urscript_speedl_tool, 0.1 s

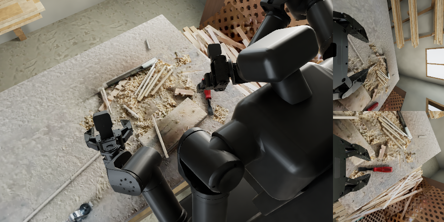R 177 1018 685, -4 95 31, 100 0 10, 52. L -215 898 469, -27 56 78, 95 1 32, 95. Camera 1119, 0 87 50, 100 0 0

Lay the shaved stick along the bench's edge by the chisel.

speedl(in_tool([-0.160, -0.194, -0.023, 0.18, -0.27, -0.17]), a=5) # right
rq_move(115) # right
speedl(in_tool([0.000, 0.000, 0.000, 0.00, 0.00, 0.00]), a=5) # left
rq_move(0) # left
